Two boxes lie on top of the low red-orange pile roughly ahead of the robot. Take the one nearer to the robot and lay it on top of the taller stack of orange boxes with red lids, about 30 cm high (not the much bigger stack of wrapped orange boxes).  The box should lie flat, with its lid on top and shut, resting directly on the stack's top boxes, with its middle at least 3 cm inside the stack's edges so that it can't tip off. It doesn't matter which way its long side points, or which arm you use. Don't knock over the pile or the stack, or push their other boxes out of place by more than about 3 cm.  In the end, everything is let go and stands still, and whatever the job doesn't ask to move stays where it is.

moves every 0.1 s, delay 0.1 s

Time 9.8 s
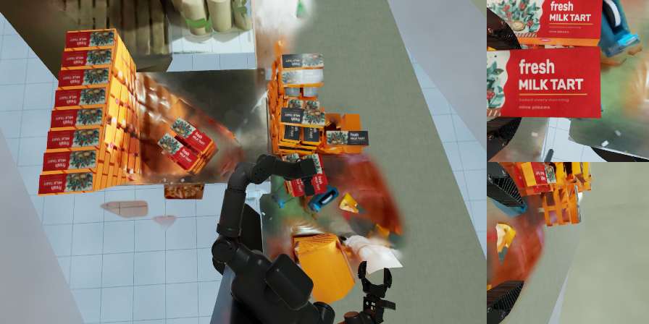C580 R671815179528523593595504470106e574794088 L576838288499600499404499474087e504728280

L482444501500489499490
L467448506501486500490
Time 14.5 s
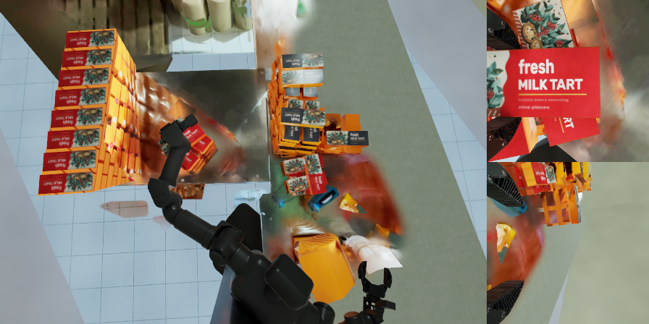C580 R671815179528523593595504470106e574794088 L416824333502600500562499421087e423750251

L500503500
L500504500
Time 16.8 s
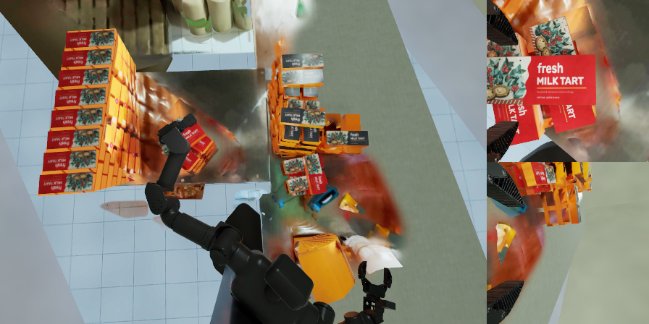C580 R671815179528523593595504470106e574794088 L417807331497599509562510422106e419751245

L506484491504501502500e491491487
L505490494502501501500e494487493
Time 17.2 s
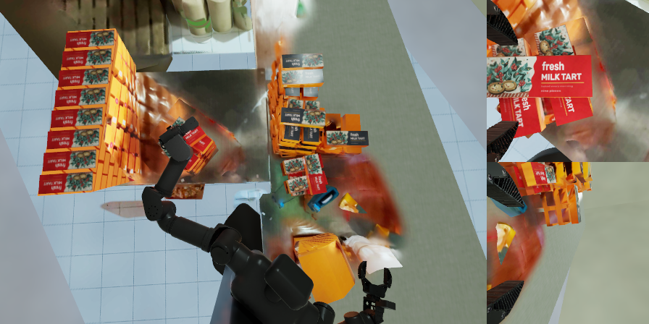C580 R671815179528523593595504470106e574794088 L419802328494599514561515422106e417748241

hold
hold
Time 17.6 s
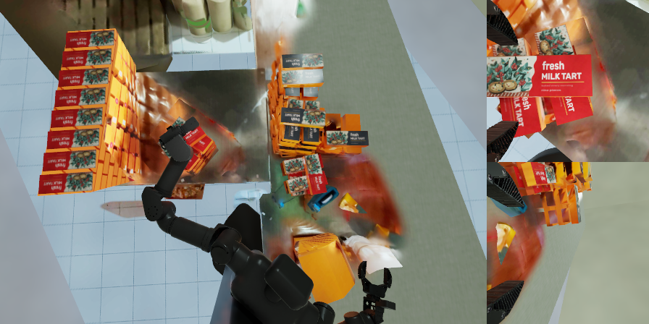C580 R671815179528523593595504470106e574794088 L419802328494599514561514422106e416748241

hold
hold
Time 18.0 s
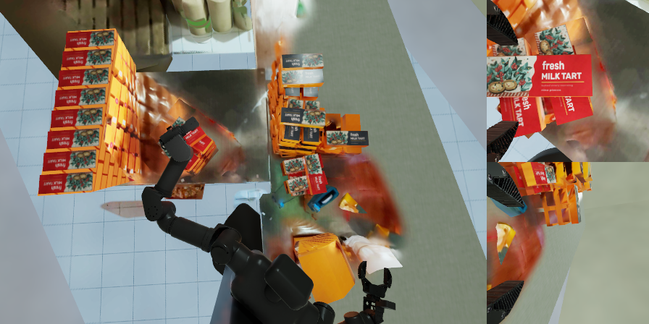C580 R671815179528523593595504470106e574794088 L419802328494599514561514422106e416748241

hold
hold
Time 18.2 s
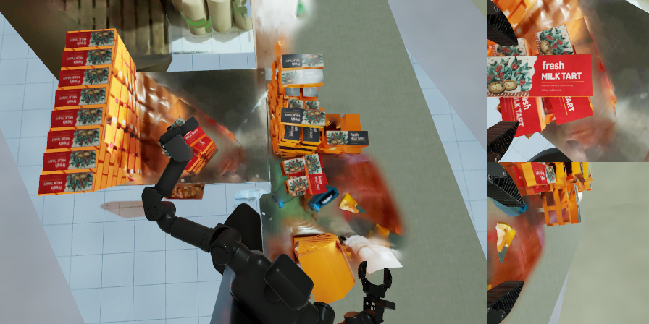C580 R671815179528523593595504470106e574794088 L419802328494599514561514422106e416748241

hold
hold
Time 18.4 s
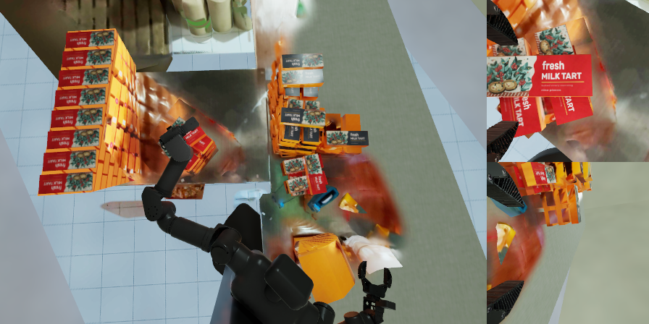C580 R671815179528523593595504470106e574794088 L419802328494599514561514422106e416748241

done
